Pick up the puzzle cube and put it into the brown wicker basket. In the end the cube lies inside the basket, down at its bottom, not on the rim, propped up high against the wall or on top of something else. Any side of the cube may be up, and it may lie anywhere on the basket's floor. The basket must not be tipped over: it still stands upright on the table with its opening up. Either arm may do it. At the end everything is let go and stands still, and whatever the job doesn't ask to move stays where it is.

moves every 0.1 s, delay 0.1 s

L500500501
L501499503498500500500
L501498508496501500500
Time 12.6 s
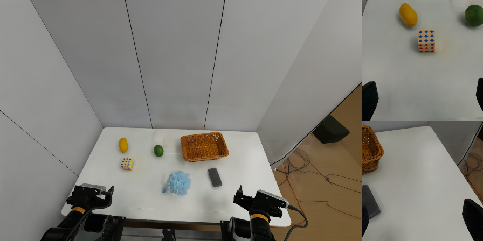C547 R577668306532548582594493467100 L412672311500557582600505497100

L502497513494501501500
L503494519493501501500
L504492526493502501500
L504493531491502500500
L505495536490502500500
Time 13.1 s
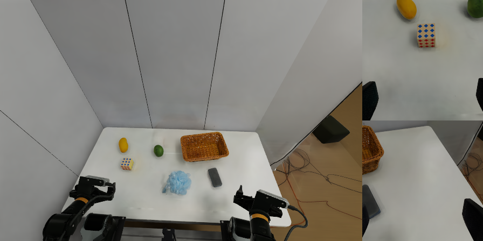C547 R577668306532548582594493467100 L412672316499567574600507495100

L504499540489501499500
L504504544489501499500
L502509547489501499500
L502515548488501498500
L501520549488501498500
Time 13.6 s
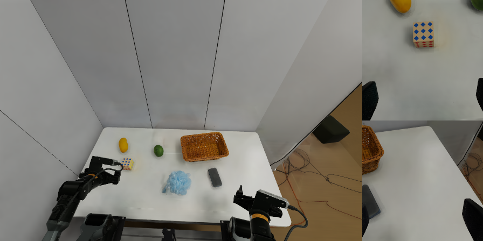C547 R577668306532548582594493467100 L414675331500580560599506492100

L500525548489501498500
L499530546489500498500
L499533542490500498500
L498534538491499497500
L498534533491499497500
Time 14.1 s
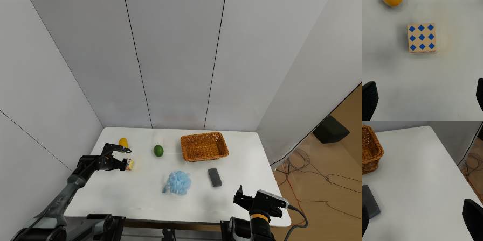C547 R577668306532548582594493467100 L414689347501591542599503490100

L497531529493499498500
L498527524495499498500
L498522518496499498500
L499514513
L499507509
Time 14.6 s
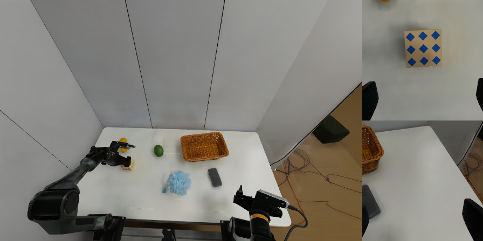C547 R577668306532548582594493467100 L414701355503595531600500490100

L500502507
L500500506
L500500506
L500500506
L500500506
L500500504
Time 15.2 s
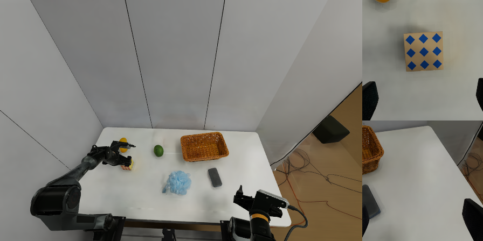C547 R577668306532548582594493467100 L414702357503595531600500490100

L500500503
hold
hold
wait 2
L499514504
L499528508
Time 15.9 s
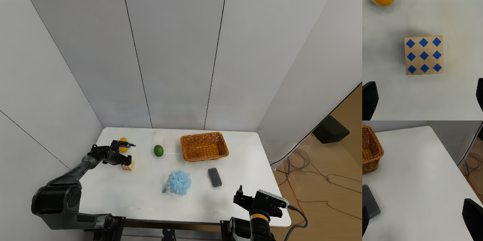C547 R577668306532548582594493467100 L414702358503595532600499491100

L500526506
L501528505499499500491
L501527505499499500491
L501528506
L501525504
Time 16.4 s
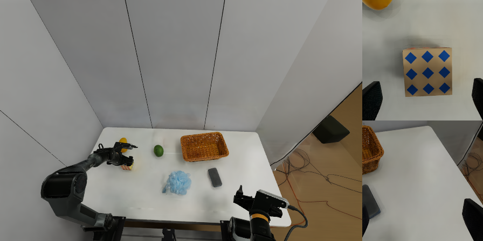C547 R577668306532548582594493467100 L413713362503595532600500491092

L501520502
L502516501499500500494
L502514500499500500494
L502512499
L502511499
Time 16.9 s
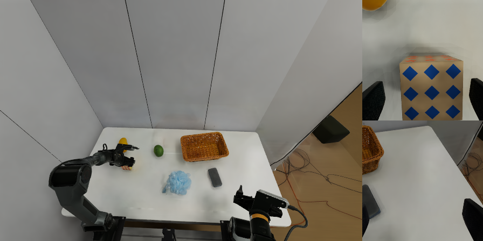C547 R577668306532548582594493467100 L413720364503595532600500493086

L502511499
L503511498
L503509498
L503506497499501500460
L503504496499501500460
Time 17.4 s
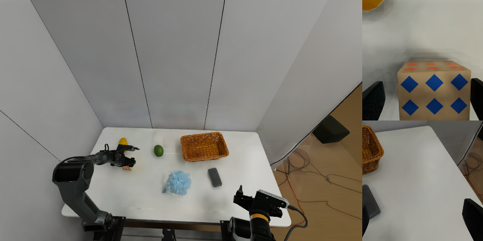C547 R577668306532548582594493467100 L413723366503595532600500493079

L503503496499501500460
L503503496499501500460
L503503495499501500460
L502503496499501500460
L502503496
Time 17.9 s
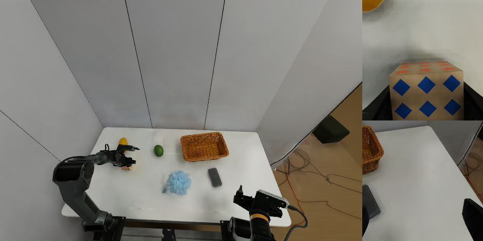C547 R577668306532548582594493467100 L413723366503594533600500493055

L502503496
L502503496
L502502496
L502502496
L502502496
L502503496
L502503496
L505490496
L508477497
L521461500500505499490
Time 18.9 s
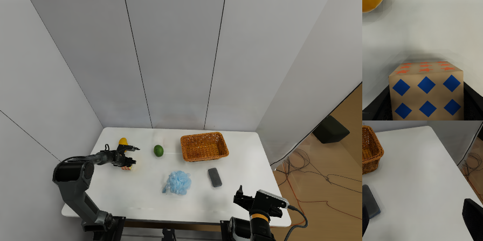C547 R577668306532548582594493467100 L414723365503595532600499493055

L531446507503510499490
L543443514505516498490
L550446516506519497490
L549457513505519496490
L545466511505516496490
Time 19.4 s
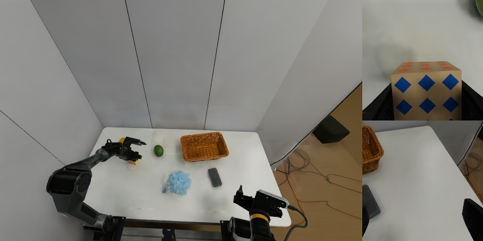C547 R577668306532548582594493467100 L429706368511593534597497475050

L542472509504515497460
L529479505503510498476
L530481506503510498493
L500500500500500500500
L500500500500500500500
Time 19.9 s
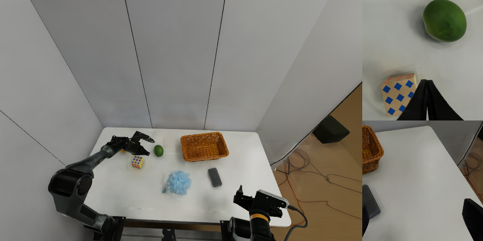C547 R577668306532548582594493467100 L443697371521591536591495459000

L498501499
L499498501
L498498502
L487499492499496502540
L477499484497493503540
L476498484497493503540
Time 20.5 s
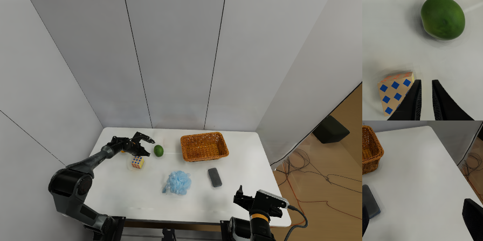C547 R577668306532548582594493467100 L442699370520592535592495460022

L475497485498493503540
L478498485498493503540
L479499485497494503538
L481499487497495503521
L483498489498495503507
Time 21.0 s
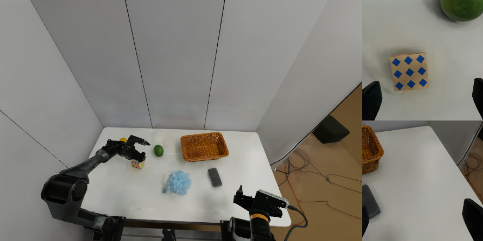C547 R577668306532548582594493467100 L435700364514593533595497468096

L486498490499496503500
L487497491499496502500
L487497492499497502500
L488497492499497502500
L488497492498497502500
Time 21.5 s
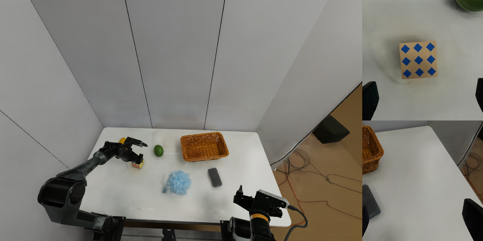C547 R577668306532548582594493467100 L431701362511594532596498472099

L490497493499498502500
L492497495
L494496496
L495495498
L495495499
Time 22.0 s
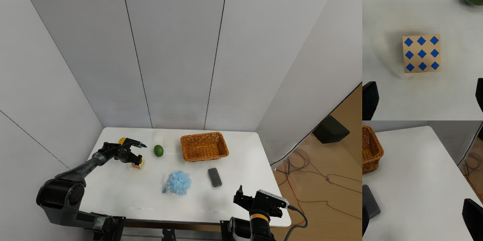C547 R577668306532548582594493467100 L429701360510595531596499474099

L495495498
L496496499
L498498499
hold
hold
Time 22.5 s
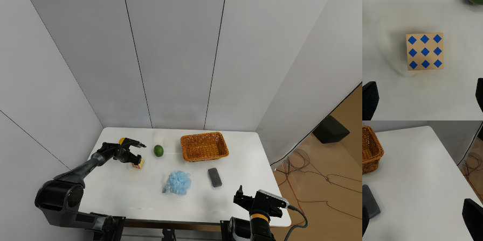C547 R577668306532548582594493467100 L428700360508595531597500474099

hold
L501513506
L502527511
L502528511
L502533512500500500493
L502532512500500500493
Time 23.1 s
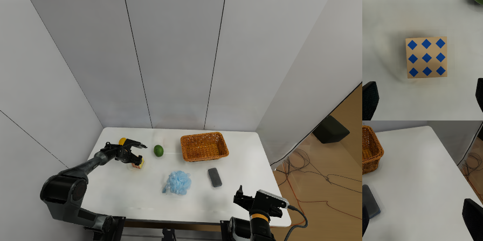C547 R577668306532548582594493467100 L428706362508595531597500475098

L503532513
L503529511
L502524509
L502520507500500500493
L502518505500500499493
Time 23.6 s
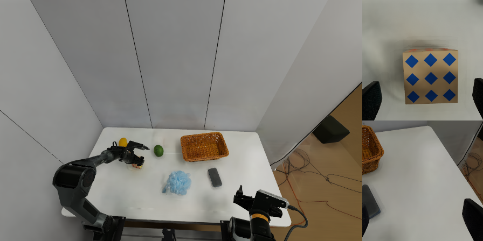C547 R577668306532548582594493467100 L429716366508595531597500475091

L503516504
L502514504
L502514503
L502514503
L502513503
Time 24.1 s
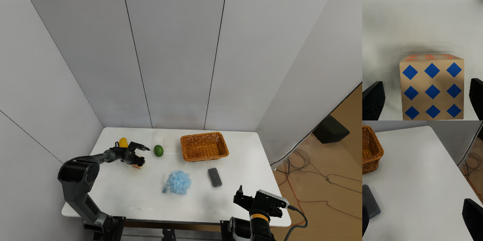C547 R577668306532548582594493467100 L429720367508595531597500475086

L502510502500500500460
L502508501500500500460
L502506501500500500460
L501506501500500500460
L501506501500500500460
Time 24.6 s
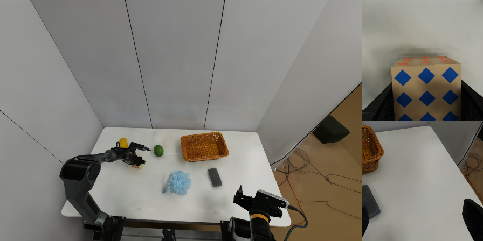C547 R577668306532548582594493467100 L429721368508595531597500475055

L501506501500500500460
L501505500
L501505500
L501505500
L501505499
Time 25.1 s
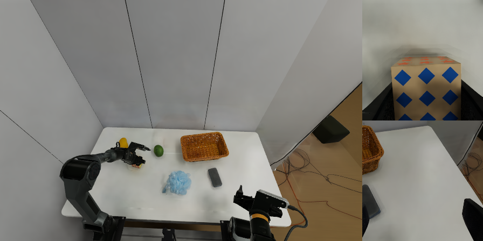C547 R577668306532548582594493467100 L429721368508595532597500476055

L501505499
L501505499
L501505499
L501505499
L500505498
L503492499
L505480499
L517463502500505499490
L528445506503511497490
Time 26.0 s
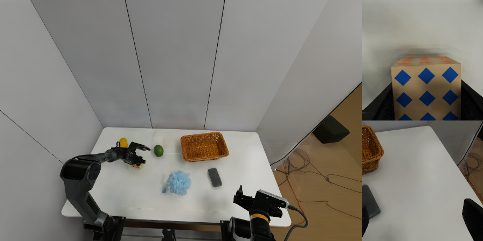C547 R577668306532548582594493467100 L430720368508595530597500475055

L541438512506517496490
L550439513507519494490
L550451511506518494490
L547460509505516495490
L544465508505515495490
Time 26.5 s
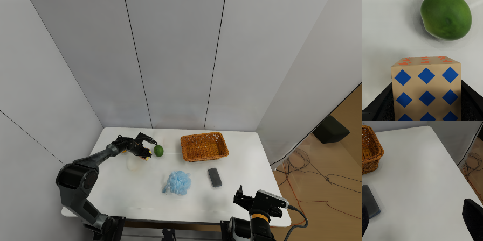C547 R577668306532548582594493467100 L446702373519593533589497455055

L531474504503510496490
L532479504503510496490
L536480505502511496490
L543478507503513496490
L533481505503510496490
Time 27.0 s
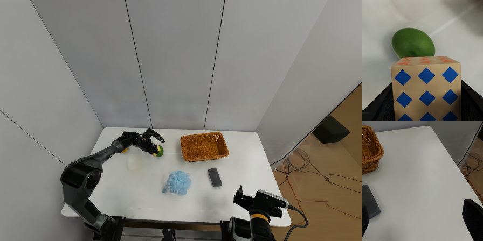C547 R577668306532548582594493467100 L459695376528590533581496442055

L533482504503511496490
L537482505503512496490
L544481507503514496490
L534483504503510496490
L534484504503510496490
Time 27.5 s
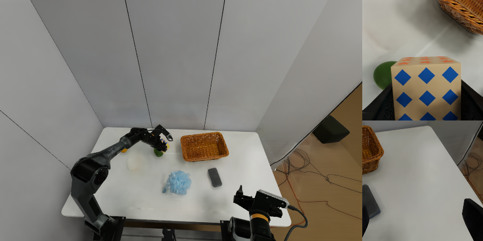C547 R577668306532548582594493467100 L473691379536588532571496430055

L538484505503511496490
L545483507504514495490
L535484503503511496490
L535485503502511496490
L538486504502512496490
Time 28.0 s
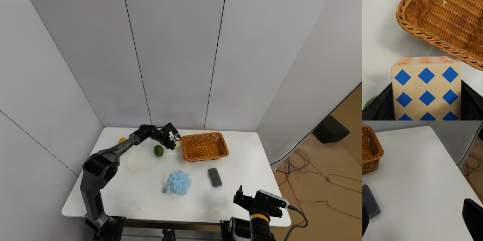C547 R577668306532548582594493467100 L487690382543585529561496421055

L545485506503513495490
L535486502503511496490
L535487501503511495490
L539488503503512495490
L543487505503513495490
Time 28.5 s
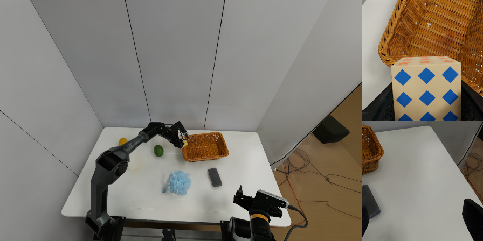C547 R577668306532548582594493467100 L501690385550583525549497413055

L535487501503511496490
L530488499502509496490
L526488499502508496490
L525488500502507496490
L522488498501507497490
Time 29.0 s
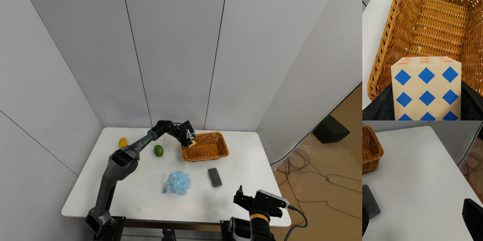C547 R577668306532548582594493467100 L513691388555581522539498408055

L519487497501506497490
L516486496501505497490
L515486496501504497490
L514486496501504497490
L514486496501504497490
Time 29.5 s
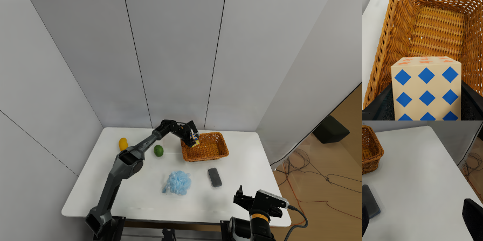C547 R577668306532548582594493467100 L518692389557580520535499406055

L513486496501505497490
L511485495501504497490
L508485494501503497490
L506484494501503497490
L505484494501502498490
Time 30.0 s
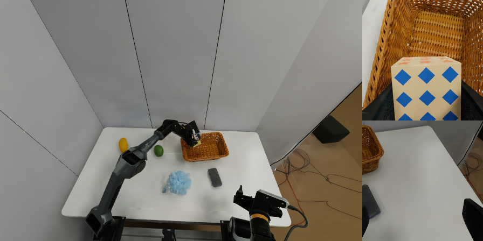C547 R577668306532548582594493467100 L521693390558580519533499405055

L505484494501502498490
L505484494500502497490
L504485495501502498490
L503487497
L501490499
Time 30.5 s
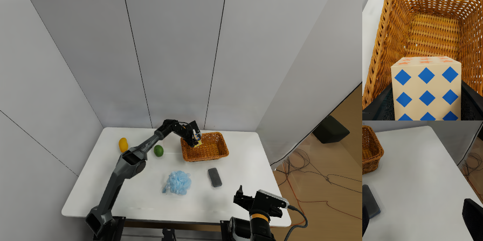C547 R577668306532548582594493467100 L522691389559579517531498405055

L500493500
L500496500
hold
hold
hold
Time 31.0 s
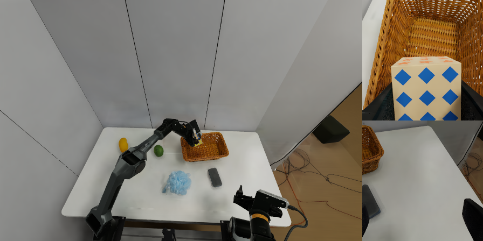C547 R577668306532548582594493467100 L522689388559578518531499405055

L505514505
L510527509
L510529509
L508540507
L506542506499499501490
L505540506
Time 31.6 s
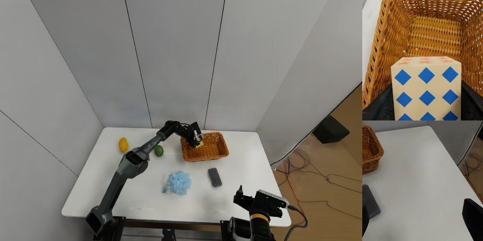C547 R577668306532548582594493467100 L525696390559578518530499405055

L504538505
L502531503
L501527502
L501524501
L501523502
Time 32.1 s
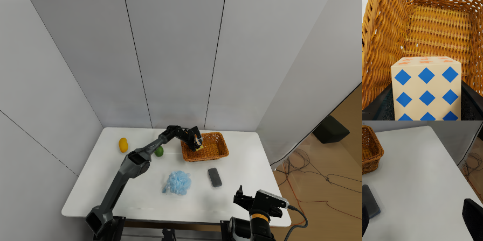C547 R577668306532548582594493467100 L526706391559579518530499405055

L501522501
L500522501499499502490
L500521501
L500521501
L499519501
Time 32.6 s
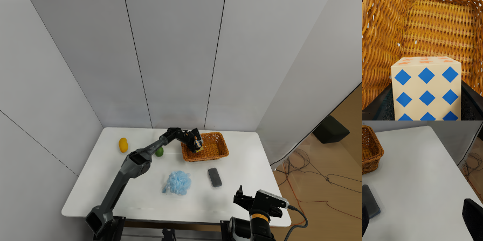C547 R577668306532548582594493467100 L526710391559579517530498405055

L499516502
L499514501
L499512501
L499511501
L499512501
L499512501
L499510500
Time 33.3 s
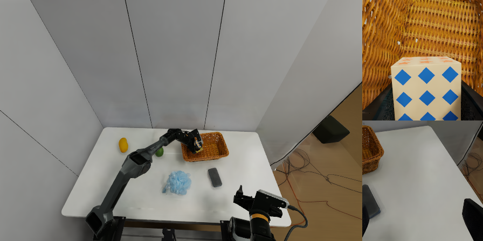C547 R577668306532548582594493467100 L526712391559579518530499405055

L499507500
L500503500
hold
hold
hold
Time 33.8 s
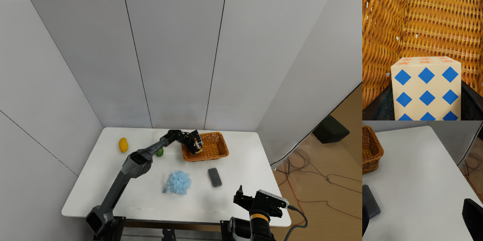C547 R577668306532548582594493467100 L525715391558580517531498405055

L501499500500500500522
L500499500500500500522
L500499500500500500518
hold
hold
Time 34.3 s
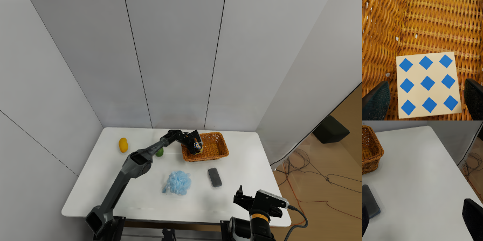C547 R577668306532548582594493467100 L526715391558580517531498405075

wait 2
L497486499
L494473498
L487454495
L480438493
L471432492
L464435490
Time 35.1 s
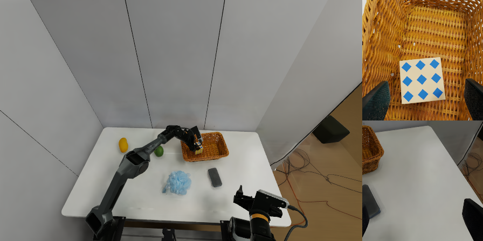C547 R577668306532548582594493467100 L524700389559578517530499404075

L470460493
L480484496
L489502498497500502500
L492508497497500503500
L493507498497500503500
